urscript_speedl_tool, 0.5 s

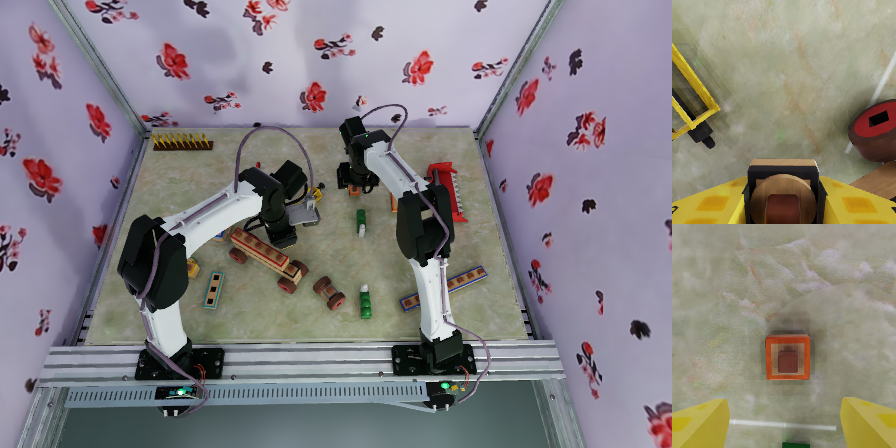R 77 844 600, -4 97 25, 99 1 12, 57. L -114 822 418, 10 99 6, 35 2 -94, 31. Camera 912, 2 88 48, 100 -2 0

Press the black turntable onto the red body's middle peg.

speedl(in_tool([0.000, 0.000, 0.000, 0.00, 0.00, 0.00]), a=5) # right
rq_move(99) # right
speedl(in_tool([-0.048, 0.013, -0.057, -0.16, 0.04, 0.67]), a=5) # left
rq_move(255) # left
